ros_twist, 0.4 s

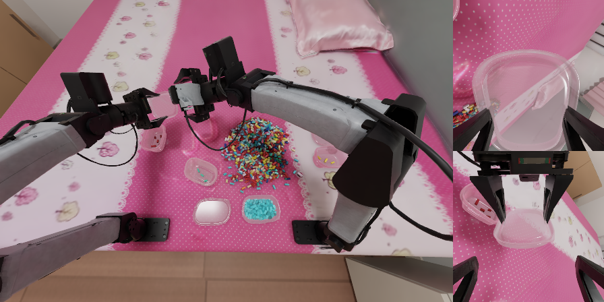R 380 156 208, 19 86 -46, 69 22 69, 98. L 385 248 168, 71 -42 -57, 69 22 69, 70. Camera 54 14 552, 40 1 -92, 1 -100 0

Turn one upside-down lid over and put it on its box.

right_twist: {linear: {x: -0.001, y: 0.000, z: 0.000}, angular: {x: -0.01, y: 0.00, z: 0.00}}
right_gripper: {position: 0.098}
left_twist: {linear: {x: 0.000, y: 0.000, z: 0.000}, angular: {x: 0.00, y: 0.00, z: 0.00}}
left_gripper: {position: 0.065}
